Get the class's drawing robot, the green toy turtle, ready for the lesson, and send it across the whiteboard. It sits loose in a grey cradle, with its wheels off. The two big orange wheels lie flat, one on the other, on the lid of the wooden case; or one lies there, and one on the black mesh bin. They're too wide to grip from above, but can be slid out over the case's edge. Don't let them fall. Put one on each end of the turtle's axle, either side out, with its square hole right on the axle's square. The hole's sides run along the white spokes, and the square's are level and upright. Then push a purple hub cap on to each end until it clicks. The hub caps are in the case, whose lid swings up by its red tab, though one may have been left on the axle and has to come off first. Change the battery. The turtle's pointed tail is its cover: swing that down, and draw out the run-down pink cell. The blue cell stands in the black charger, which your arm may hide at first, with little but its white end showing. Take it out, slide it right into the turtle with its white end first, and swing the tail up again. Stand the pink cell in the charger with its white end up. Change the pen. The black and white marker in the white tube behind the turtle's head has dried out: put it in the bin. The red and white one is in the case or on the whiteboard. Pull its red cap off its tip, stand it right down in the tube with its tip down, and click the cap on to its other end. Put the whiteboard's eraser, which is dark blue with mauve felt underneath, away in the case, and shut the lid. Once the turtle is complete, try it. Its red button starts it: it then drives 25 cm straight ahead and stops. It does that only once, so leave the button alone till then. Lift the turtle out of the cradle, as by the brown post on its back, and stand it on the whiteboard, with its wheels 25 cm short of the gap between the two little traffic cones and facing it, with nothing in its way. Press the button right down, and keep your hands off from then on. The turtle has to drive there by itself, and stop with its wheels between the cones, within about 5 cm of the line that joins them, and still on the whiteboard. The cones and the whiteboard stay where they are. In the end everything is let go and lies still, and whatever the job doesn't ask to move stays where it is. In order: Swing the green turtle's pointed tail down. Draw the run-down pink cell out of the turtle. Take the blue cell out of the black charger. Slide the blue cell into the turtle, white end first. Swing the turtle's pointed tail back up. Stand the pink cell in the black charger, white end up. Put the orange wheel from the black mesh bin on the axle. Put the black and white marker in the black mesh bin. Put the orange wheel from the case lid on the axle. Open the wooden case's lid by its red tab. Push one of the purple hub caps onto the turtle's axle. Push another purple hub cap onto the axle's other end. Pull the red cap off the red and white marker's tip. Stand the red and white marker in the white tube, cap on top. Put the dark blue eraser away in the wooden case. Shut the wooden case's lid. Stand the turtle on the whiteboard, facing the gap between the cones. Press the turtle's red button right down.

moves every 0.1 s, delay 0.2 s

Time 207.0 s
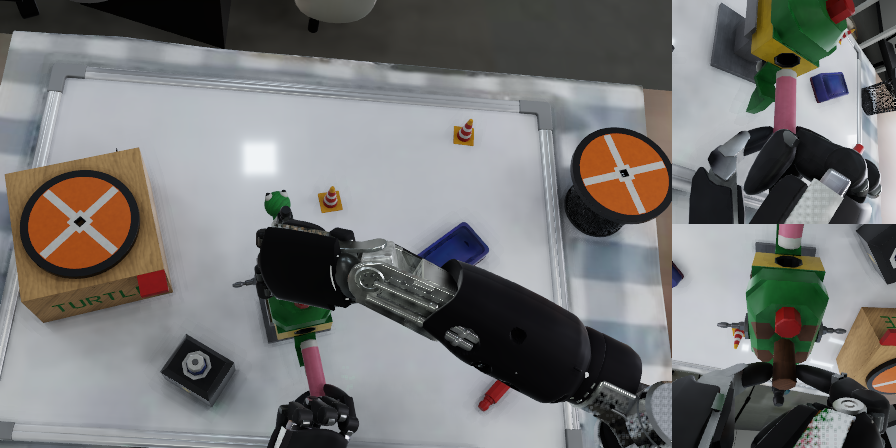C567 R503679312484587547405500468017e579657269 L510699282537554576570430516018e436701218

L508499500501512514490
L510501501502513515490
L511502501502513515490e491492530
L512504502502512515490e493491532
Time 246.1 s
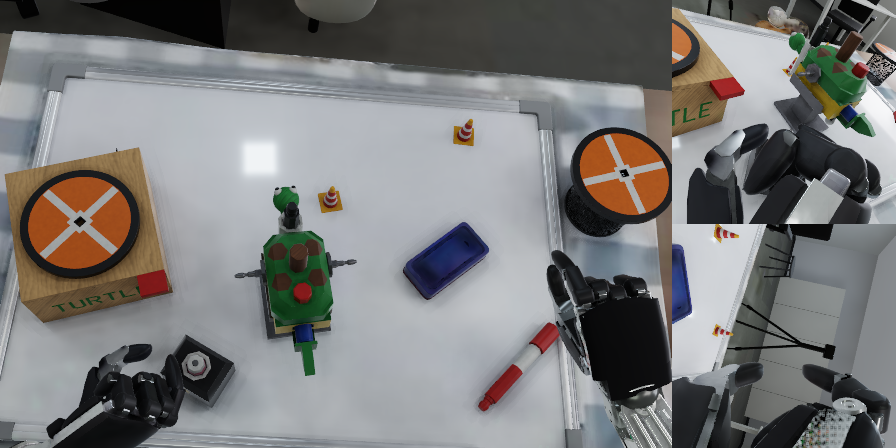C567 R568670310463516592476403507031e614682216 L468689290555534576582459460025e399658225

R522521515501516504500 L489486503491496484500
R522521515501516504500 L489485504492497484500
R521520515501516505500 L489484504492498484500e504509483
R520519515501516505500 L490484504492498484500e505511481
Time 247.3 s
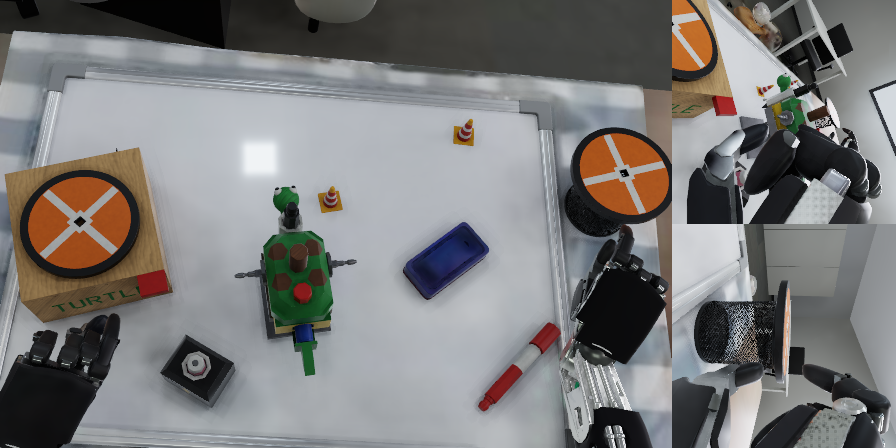C567 R597695328533509594501400509032e594698225 L459676294564526572552416483025e401666209

Le503504497
hold
hold
hold
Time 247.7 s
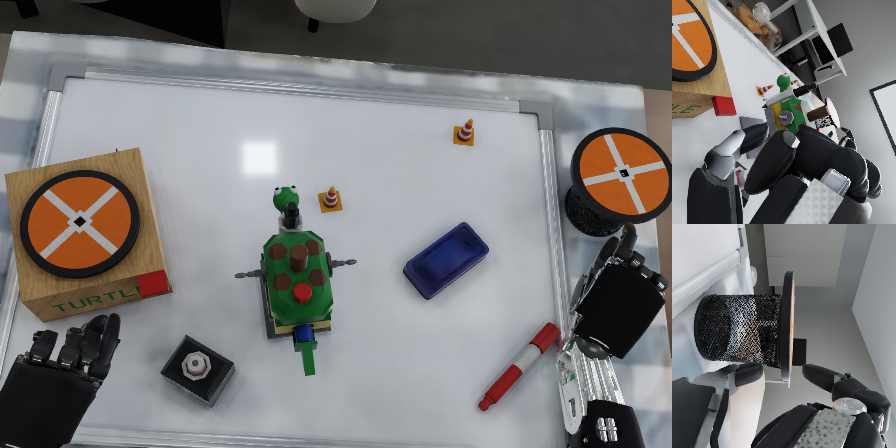C567 R598696329536509593502400508032e591700227 L459675294564526572552416483026e402667209

R502501508
R505501516
R505500516
R504500514
R502500508
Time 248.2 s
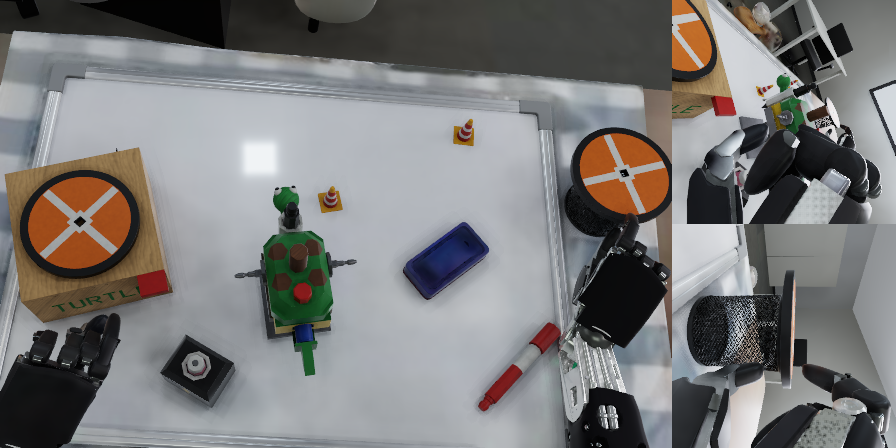C567 R600696333536509593503400509032e590699230 L459675294564526572552416483026e402667209

R501500502e495502502
R500501500500500501466e495503500
R499501500500500501466
R500500500500500500494
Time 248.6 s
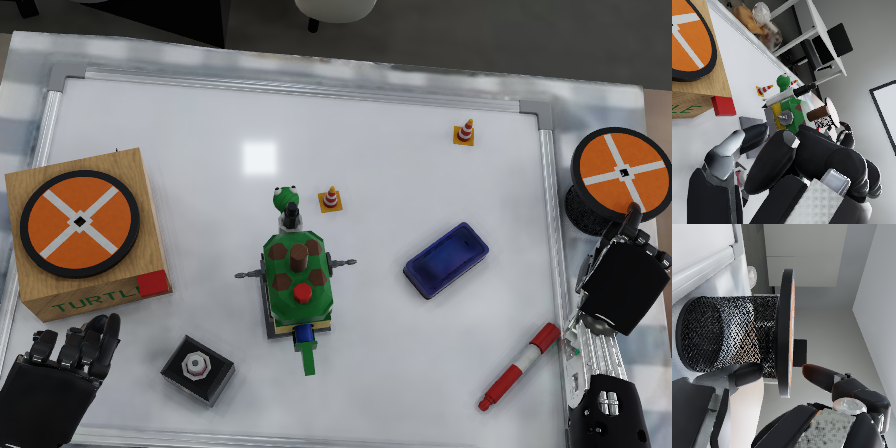C567 R601696336536509593503400509020e589698233 L459675294564526572552416483026e402667209

hold
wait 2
R500492500
R500484500
R500479500
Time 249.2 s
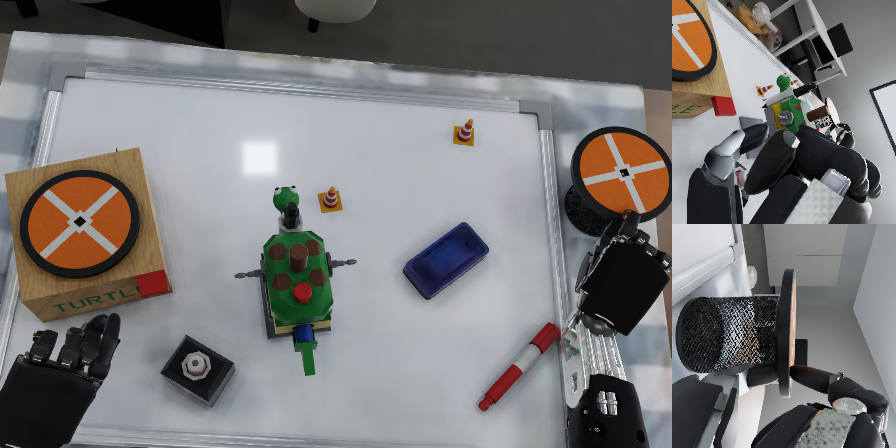C567 R601696336536510593504400509007e589698233 L459675294564526572552416483026e402667209

R499480499
R499488499
R500496500
hold
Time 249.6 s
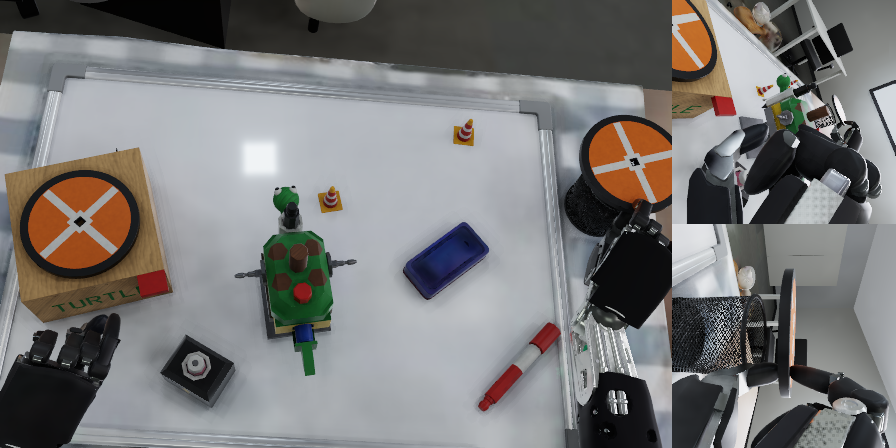C567 R601689336536510593504400509007e591697233 L459675294564526572552416483026e402667209

hold
R489499496498494493497
R478497492495488487497
R472496489493485485497
R469495488492484483497
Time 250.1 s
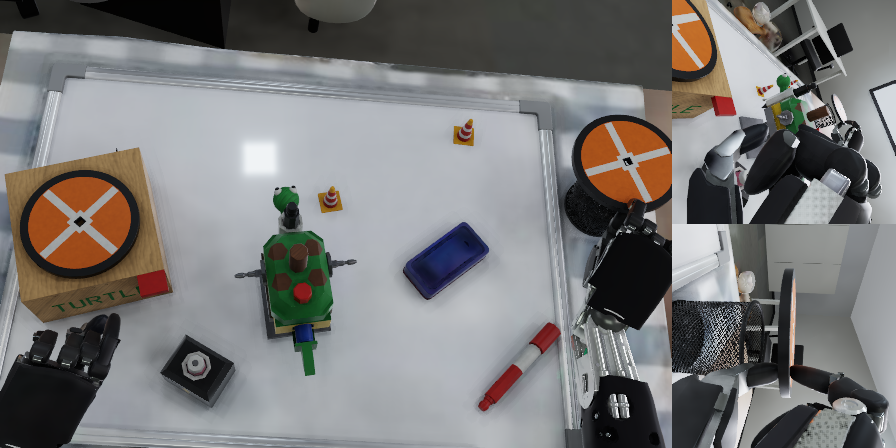C567 R597688335531510594496401512007e593696231 L459675294564526572552416483026e402667209

R469496489493484483497
R471496489493485484497
R473497490493486485497
R474496490494486486497
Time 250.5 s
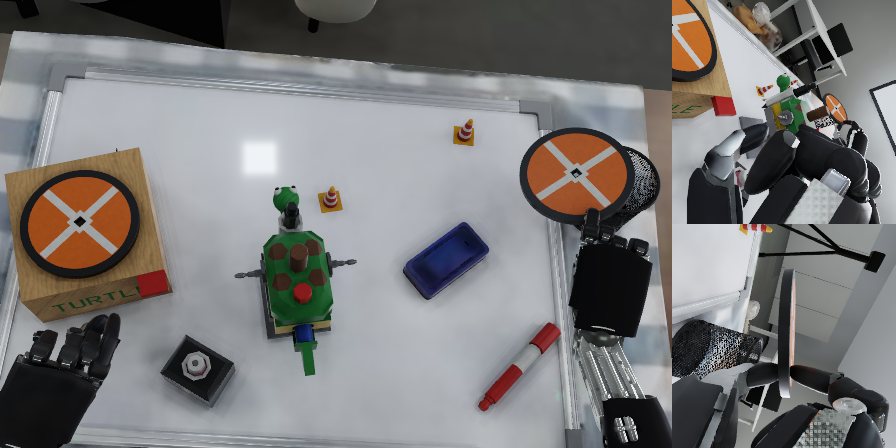C567 R584687331512517598470407520007e602691228 L459675294564526572552416483026e402667209

R472495490494486485497
R470494490493485484497
R470494490493484485497
R470494489494485485497
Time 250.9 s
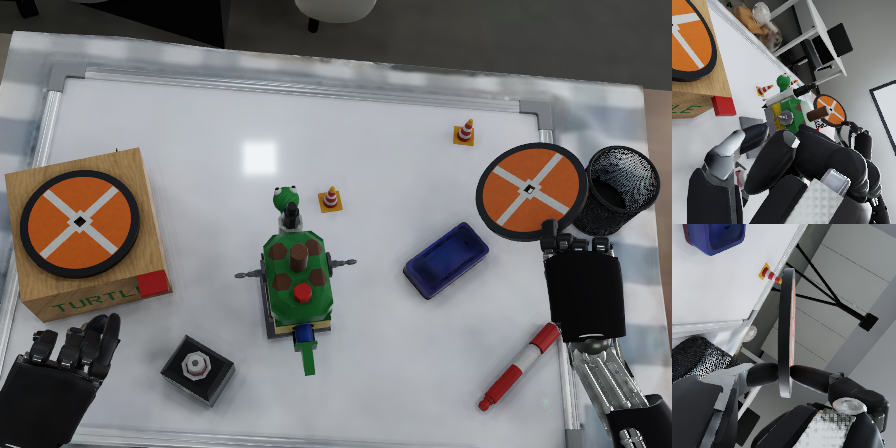C567 R573686327496528596446419522007e608685228 L459675294564526572552416483026e402667209

R472495490494486485497
R473495491494486486497
R472494490494486485497
R471494490494485484497
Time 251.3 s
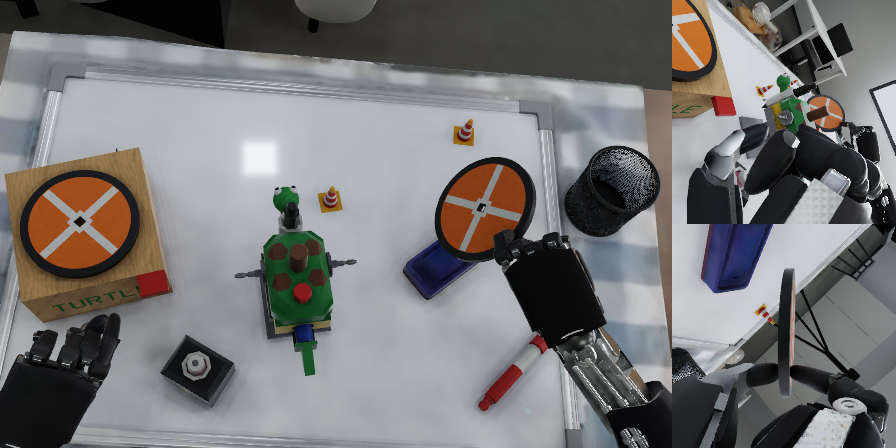C567 R560685323483542589425435516007e611678232 L459675294564526572552416483026e402667209

R470494490494484484497
R470494490493485485497
R471494490493486486497
R471495490494486487497
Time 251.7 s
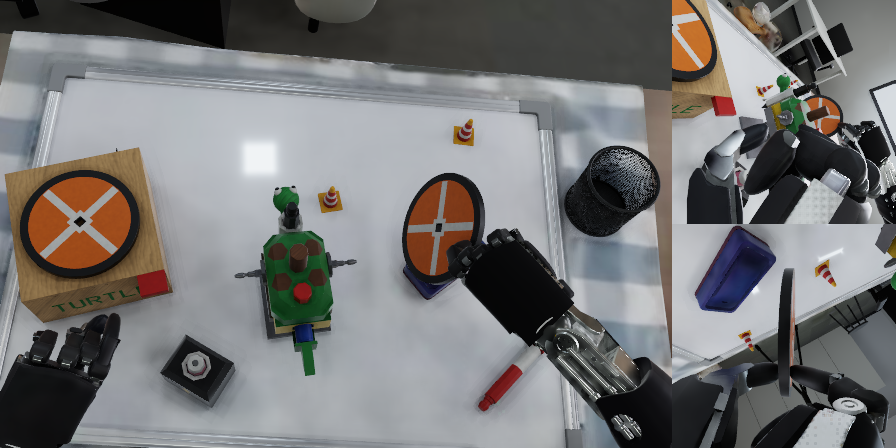C567 R548683319476557579410456504007e611672239 L459675294564526572552416483026e402667209

R469495490494484485497
R467495489493483483497
R473495491494487487497
R479496494495490490497
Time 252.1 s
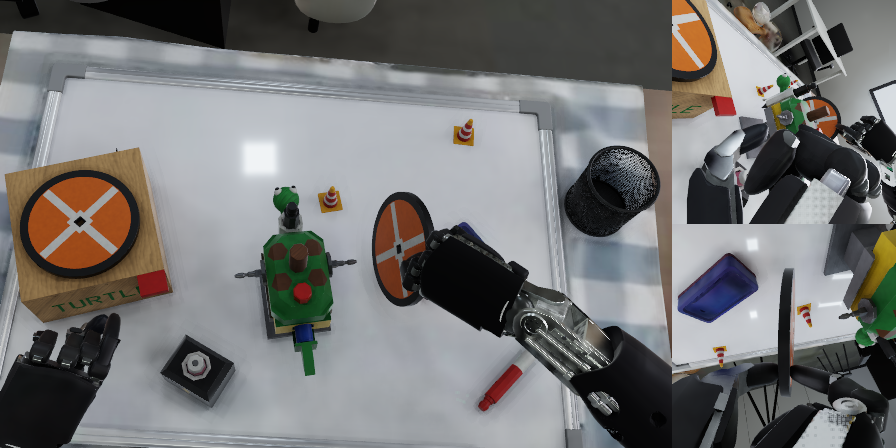C567 R536682315474571566404477487007e607667248 L459675294564526572552416483026e402667209

R489498497497495495497
R495499499
hold
hold
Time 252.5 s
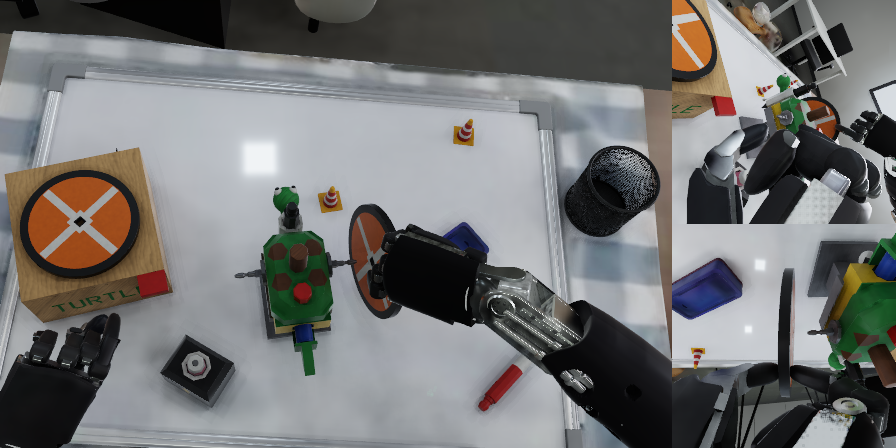C567 R529680313476578558404487477007e601664255 L459675294564526572552416483026e402667209

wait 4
R495500499501503495497
R490499499502507489497
R486496498502507488497
R486497498502507489497
R487498498501504493497
